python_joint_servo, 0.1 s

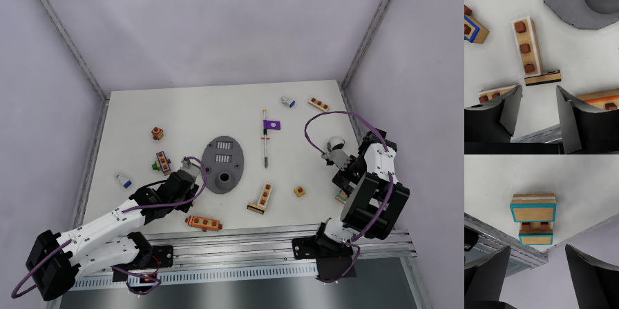R joints -31 82 55 -63 0 -77, 175 -450 78, 0 0 -100, 72 -70 0, 84. L joints -50 56 34 -34 -20 -11, 185 169 78, 59 -18 -79, -47 -86 -16, 51. Camera -179 4 974, 50 -2 -86, -6 -100 -1
right.servo_j([-0.548, 1.425, 0.967, -1.095, 0.003, -1.338])
right.gripper.move(0.084)
left.servo_j([-0.870, 0.980, 0.585, -0.590, -0.350, -0.194])
left.gripper.move(0.051)

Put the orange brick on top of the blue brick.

left.servo_j([-0.915, 1.030, 0.689, -0.713, -0.237, -0.037])
left.gripper.move(0.052)
